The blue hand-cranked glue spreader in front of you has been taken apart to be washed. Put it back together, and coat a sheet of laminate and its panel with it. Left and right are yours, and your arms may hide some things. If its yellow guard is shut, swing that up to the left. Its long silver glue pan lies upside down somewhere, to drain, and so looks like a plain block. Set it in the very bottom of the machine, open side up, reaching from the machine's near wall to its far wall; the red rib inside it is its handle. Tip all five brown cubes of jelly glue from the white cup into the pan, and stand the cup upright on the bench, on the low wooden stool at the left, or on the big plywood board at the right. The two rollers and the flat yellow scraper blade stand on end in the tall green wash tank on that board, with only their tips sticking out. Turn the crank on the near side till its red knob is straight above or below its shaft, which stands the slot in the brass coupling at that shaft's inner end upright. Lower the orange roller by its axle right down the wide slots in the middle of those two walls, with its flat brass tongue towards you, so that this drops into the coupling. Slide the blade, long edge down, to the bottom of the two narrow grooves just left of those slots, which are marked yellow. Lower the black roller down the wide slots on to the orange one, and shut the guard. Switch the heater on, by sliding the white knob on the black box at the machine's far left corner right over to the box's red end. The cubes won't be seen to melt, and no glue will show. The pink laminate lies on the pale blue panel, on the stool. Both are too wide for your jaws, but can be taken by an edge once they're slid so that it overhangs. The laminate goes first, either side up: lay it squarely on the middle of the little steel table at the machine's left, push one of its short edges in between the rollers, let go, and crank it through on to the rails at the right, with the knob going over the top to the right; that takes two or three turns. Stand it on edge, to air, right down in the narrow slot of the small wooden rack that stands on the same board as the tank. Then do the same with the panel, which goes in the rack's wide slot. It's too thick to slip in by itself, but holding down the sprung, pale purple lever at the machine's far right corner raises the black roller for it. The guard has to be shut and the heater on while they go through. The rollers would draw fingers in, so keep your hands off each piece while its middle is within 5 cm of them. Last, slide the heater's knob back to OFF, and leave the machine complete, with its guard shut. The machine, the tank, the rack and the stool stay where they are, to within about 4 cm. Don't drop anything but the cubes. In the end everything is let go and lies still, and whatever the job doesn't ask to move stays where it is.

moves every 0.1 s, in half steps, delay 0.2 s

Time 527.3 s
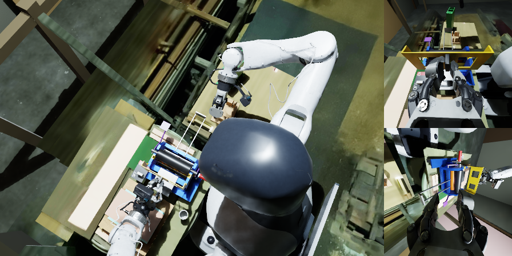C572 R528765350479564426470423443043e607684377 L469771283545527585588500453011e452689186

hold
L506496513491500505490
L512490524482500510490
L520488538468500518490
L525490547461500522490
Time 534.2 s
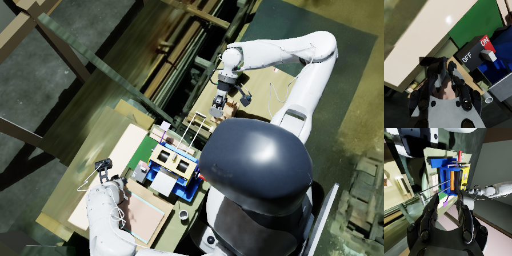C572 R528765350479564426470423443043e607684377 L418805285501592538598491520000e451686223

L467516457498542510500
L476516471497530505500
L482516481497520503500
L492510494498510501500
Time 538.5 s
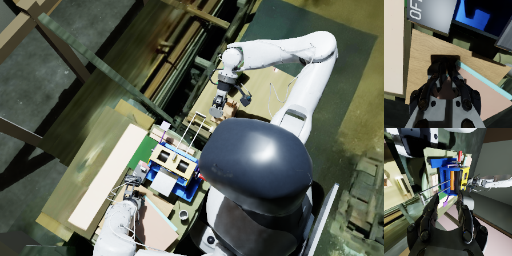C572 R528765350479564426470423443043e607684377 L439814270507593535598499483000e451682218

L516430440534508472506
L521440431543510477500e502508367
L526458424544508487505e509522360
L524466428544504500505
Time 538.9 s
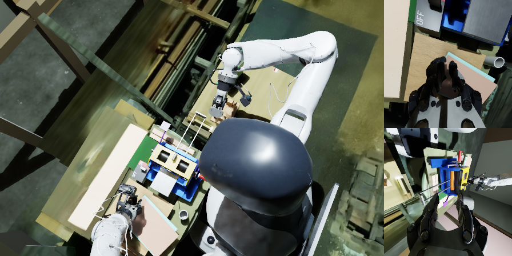C572 R528765350479564426470423443043e607684377 L444799260528579554595486472006e452678202

L527474432541504513507
L527480429541502521505
L528486436534500529506
L527492439527500532500
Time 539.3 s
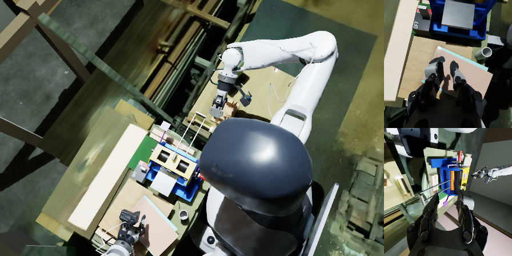C572 R528765350479564426470423443043e607684377 L449794245525561575594503465014e457682178

L535494442523498538507
L537502438521496542505e562520418
L550508435521490548508e560524428
L552514434519482552506
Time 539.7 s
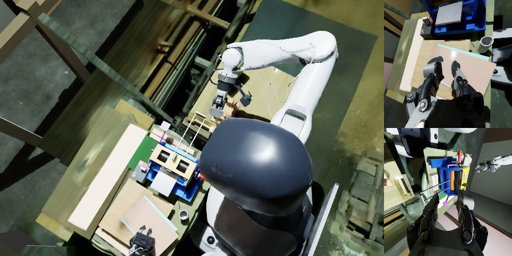C572 R528765350479564426470423443043e607684377 L456793232510552585588535468021e466686161

L569520433515476553507
L575526431513470557500
L580536442506468557500
L573544450500464557500
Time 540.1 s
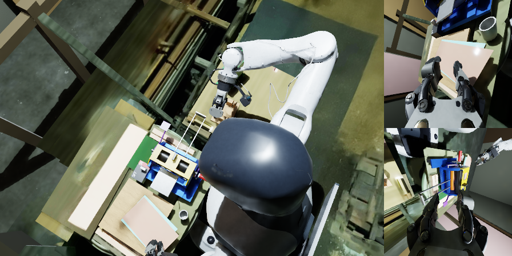C572 R528765350479564426470423443043e607684377 L467796219476537590567573488029e481695149

L557550459492456566500e781614432
L552562460484446572500e821628487
L542560481481448568500e801626542
L536560496480450561500e776622594
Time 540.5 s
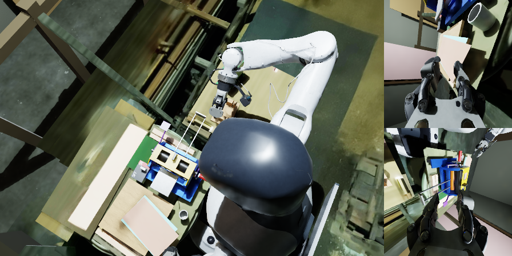C572 R528765350479564426470423443043e607684377 L480804214450526583540592496029e515714141

L524548501483460545500e724598619
L513536500489470530500e679574635
L496516493495484512500
L489506486498492504500
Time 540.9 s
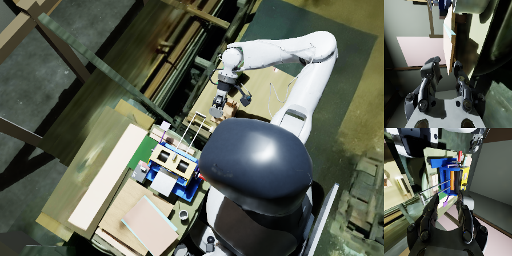C572 R528765350479564426470423443043e607684377 L487813216427513567511599493029e553730152

L494502492
hold
hold
hold
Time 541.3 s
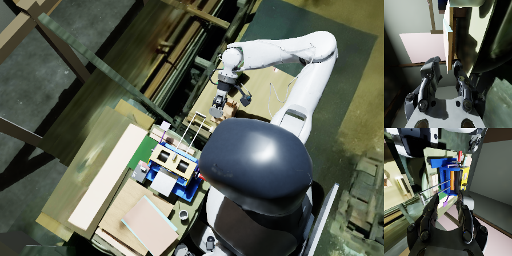C572 R528765350479564426470423443043e607684377 L486813214424512564510599493029e562733160

hold
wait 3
L488502507504492507500
L476506515510486515500
L463508512511482514500e546574664
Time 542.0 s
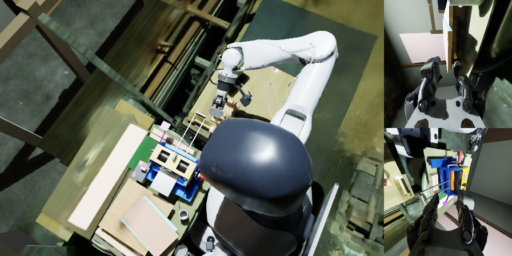C572 R528765350479564426470423443043e607684377 L485813215424510564508599493029e564736167

L457506507507484512500e508558617
L463504512505490506500
L470502511
L479502512
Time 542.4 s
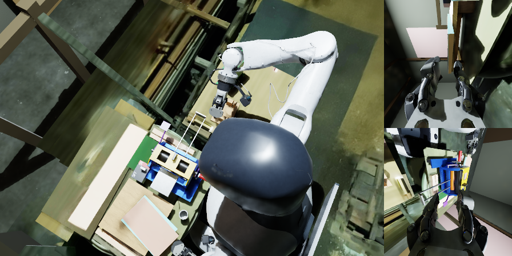C572 R528765350479564426470423443043e607684377 L479814219418500558500600500029e570746188

L480500514
L486498509498500501470
L494498502498500501470
L499500498500500500482
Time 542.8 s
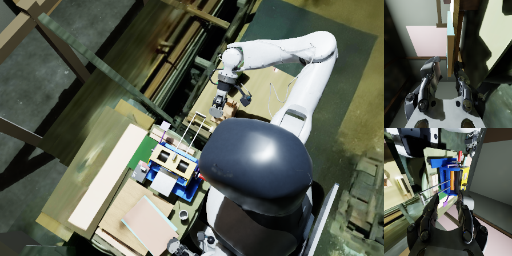C572 R528765350479564426470423443043e607684377 L475815221418500557500600500018e569748191

hold
hold
hold
hold
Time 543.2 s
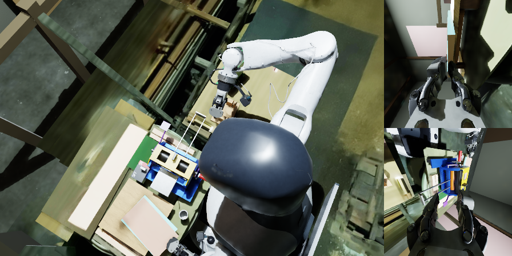C572 R528765350479564426470423443043e607684376 L475815221418500557500600500002e570748191

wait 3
R507506484498506504500 L500486500
R516514466498510507500 L500470500
R510536430484510516500 L498446504500506500498
R497556404469510523500 L497430505500512500498
R487566386470504514500 L491418508498516501498
R481566386477496503500 L488416510498518501498
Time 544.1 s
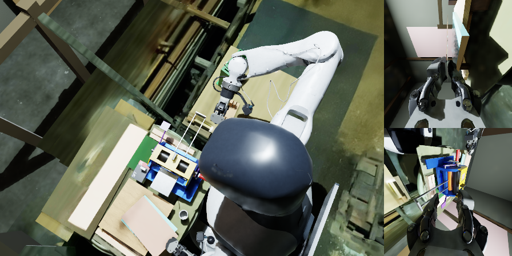C572 R528772338466553422476415453043e610689376 L474805221420500561501600500002e572744188

R475552388492488494500 L484442516498532501498e477484425
R476544393504484486500 L483470517498546501498e443506402
R475526394512486490500 L480488519500554500498
R475518394518490493500 L474496519500554500498
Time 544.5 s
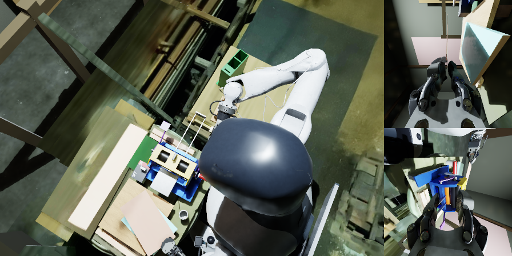C572 R526786317476552418473415455043e611716376 L472794224436501577501600500002e568740177

R477514397516496497500 L471500518498554501498
R475508404510502502500 L470500520498552501498
R483506429506504501500 L468500521498552501498
R488504448 L470500520500552500498
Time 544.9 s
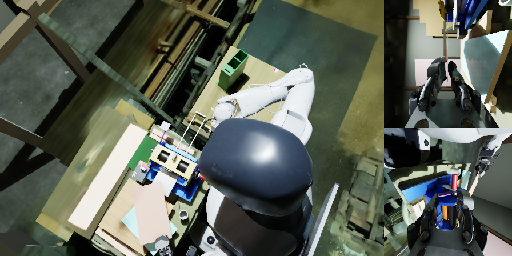C572 R521791298479562425471423444043e608736371 L467793228469501595502600500002e548745162

R492502475 L470502520501552502498
R497498490e489492512 L470504520500552503498e346506486
Re490482516 L465512521498536501498e371498494
L468522518497524500498
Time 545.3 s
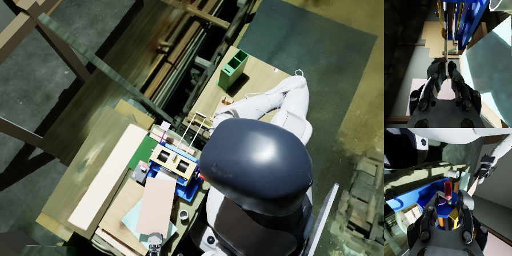C572 R519791291479562425470423444043e606741368 L462793232506499600502600501002e524750157

L477524516500516500498
L474518516501512502498e436504519
L483510511500506500498e457494507
L495506504
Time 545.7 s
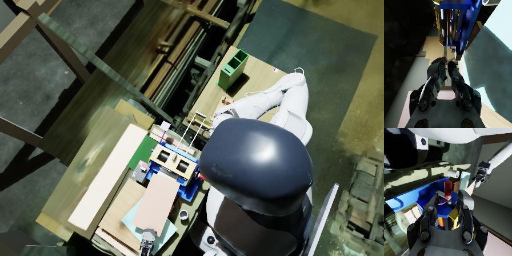C572 R520791291479563425470423444043e605740370 L456797235520499598501600501002e507751159

hold
hold
hold
L498506520498506501498
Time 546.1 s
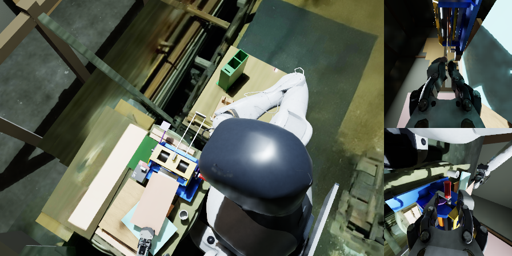C572 R519791291479563425470423444043e605740370 L456798236521500598501600499002e503751161

L496508537498512501498
L499506555501512502498
L505506563501510502498e460498517
L517504561500506500498e468490503
L528502552
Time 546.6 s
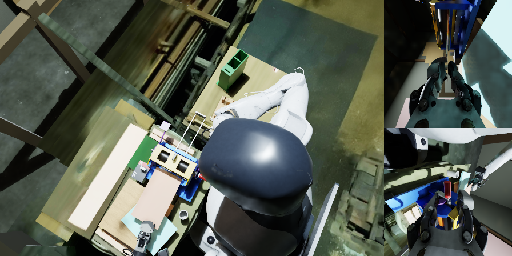C572 R519791291479563425470423444043e605740370 L456799246527501596501600499002e499752164

L527502542
L521502532
L519502526e492494496
L520502525e489492496
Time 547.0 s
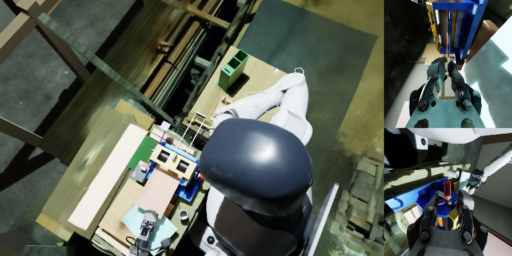C572 R519791291479563425470423444043e605740370 L459799254529502596500600498002e496751164

L513502513
L509502505
L506502501
L504502502
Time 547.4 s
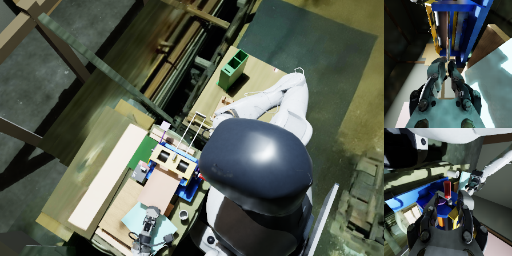C572 R519791291479563425470423444043e605740370 L461799257529501596501600499002e496751163

L503502500
L504502499
L504502499
L504502499
L504502499
L504502499
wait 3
R498510488 L503502500500502500522
R495520478 L503502500500500500522
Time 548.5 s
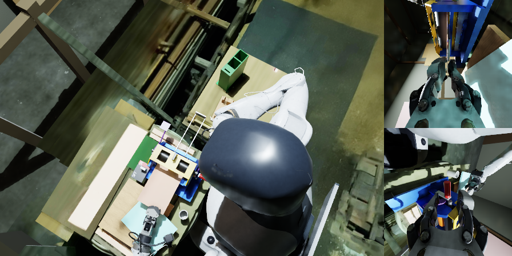C572 R519791291479563425470423444043e605741370 L461799257529501596501600499002e496751163

R493526472 L489500483500498500516
R491528471 L481496464
R493526472e476514499 L476496458
R494522474e474506506 L477498462e484482490
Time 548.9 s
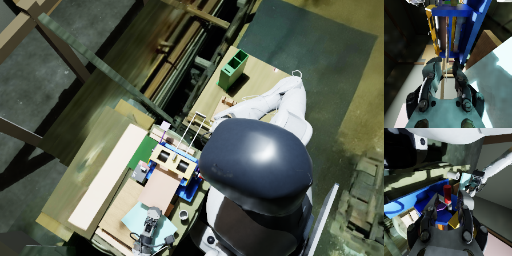C572 R518795286479563425471423444043e603744368 L462800254531502595501600498022e495750163

R497514487503500500479 L482498478e485486494
R499504496502500499479 L489498493
R500500500502500499487 L494496502
L493494504
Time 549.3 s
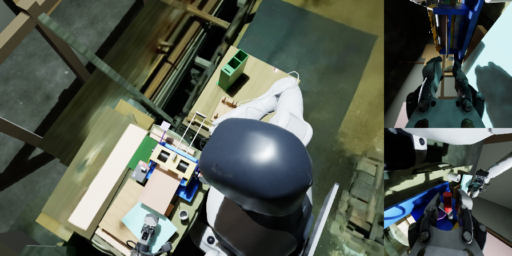C572 R518798283479563426470423443024e600745368 L460800249530502595501600497022e494748161

L493494504
L491496502
L493496501
R504500507 L493496501
R508500516 L491496502
R515512531 L491494502
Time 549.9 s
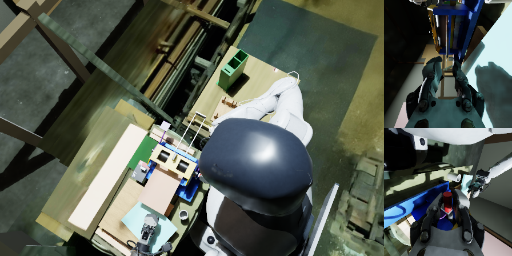C572 R518798283479563426470423443023e600745369 L460800249530502595501600497022e494748161

R522522539 L491494502
R519530536e511466517 L493494504
R515530524e501476514 L491496502
R507520515502500499489 L491496502e489492499
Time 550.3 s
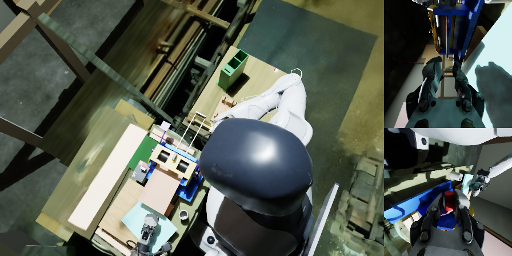C572 R521800289478563425471423444023e602741370 L460800249530502595501600497022e493747161

R504510507502500499489 L493496501e489492499
R501504504502500499492 L493496501
R501504504500502500492 L493496504
R501502504500502500492 L491494502
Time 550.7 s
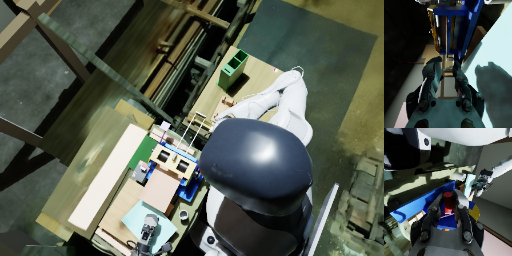C572 R521802290479563425470423443020e602739372 L460800248530502595501600497022e492747161

R501502504 L491494502
R501502504 L491494502
R501502504 L491494505
R501502504 L490496503
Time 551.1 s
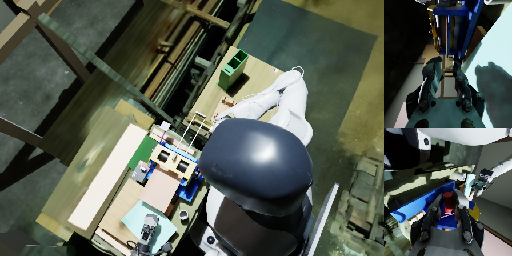C572 R521802290478563425470423444020e603738372 L460800249530502595501600497022e492747161

R501502504 L494496502
R501502504 L496496501
R501502504 L496496501
R501502504 L494498502
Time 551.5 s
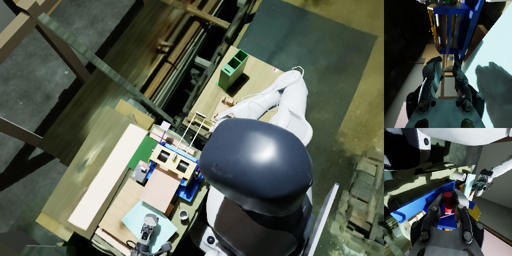C572 R521802290478563425470423444020e603738372 L459800249530502596501600498022e492745159

R501502504 L494498502
R501502504 L496498501
R501502504 L496498501
R501502504 L496498501
R501502504 L496498501
R501502504 L496498501
R501502504 L496498501
R501502504
R501502504
R501502504
R504512507 L495476497501500507500
R506520513 L491454492499500511500
R507540515 L493440488498500517500
R505554512 L499436486498500520500
R497556497 L521476485497480513509
R491552486 L541518484495458504509
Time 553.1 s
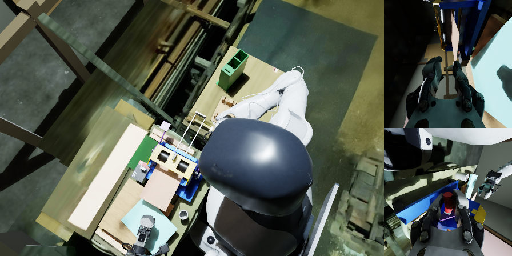C572 R523809292478563426470423443020e602740371 L456789247527505596490599498022e494738153

R486544473e468528493 L566540464491454489510
R481536464e461528493 L565532447492454484505e587454455
R476520458 L566530435491454479506e598458461
R475510453 L567528430492452478500
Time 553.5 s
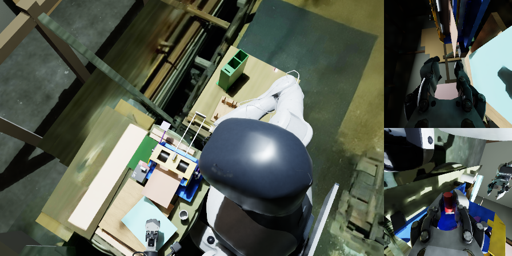C572 R520818288478563426469423444020e598745368 L464793241495509599492599490034e504727144

R473494452 L568532429492454478500
R473484452e461516496 L567534430492452478500
R477468457e460504505 L554544440495450481500e631496514
R481460464 L542554450496450483500e635518532
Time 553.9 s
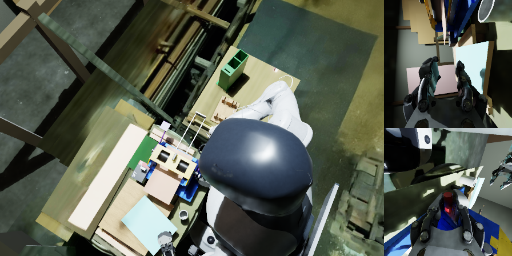C572 R515819279478563426469423444020e592750366 L475799227463517591511598486037e525722140

R487448475 L522560467498450494500
R490440482 L512562480501452504500
R499442498 L506548498504462515500
R505446509e498468525 L501536504505470522500
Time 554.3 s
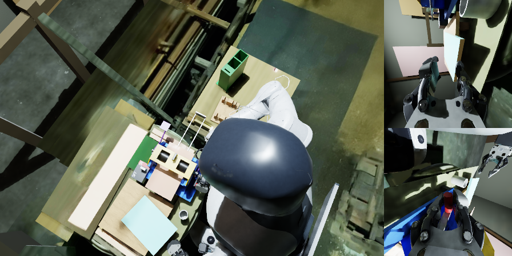C572 R513810274478564426469423443020e588750368 L480810220434520573519598490037e547727148

R512450524e507458531 L497526505504478520500e561560587
R515458531 L498522504501484514500e550546580
R520470540 L496510498501490507500
R523480543 L499504498
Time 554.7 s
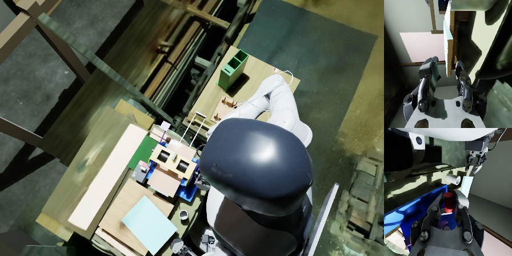C572 R515801278478563426469423444020e590744372 L480815221421508561507600495037e559738162

R522496546
R522508546 Le517504524
R521522542 Le523506531
R519532539 L497502497
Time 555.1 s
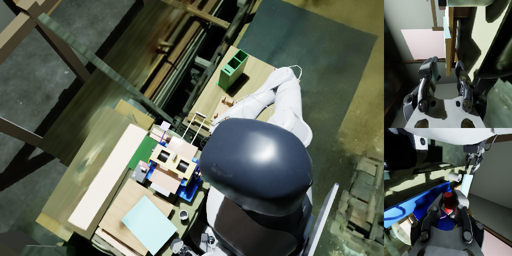C572 R519799286478563425470423444020e596736375 L481816221421507561506600496037e562740166

R514544530
R512556524
R504560507 Le513504523
R496556495 Le518506529
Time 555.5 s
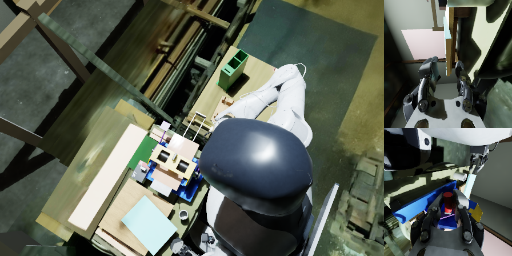C572 R522807292478563425470423444020e598735375 L480816220420507560506600496037e565741170

R489548480 L497500497
R484542471
R478530461
R476520455 Le512504524
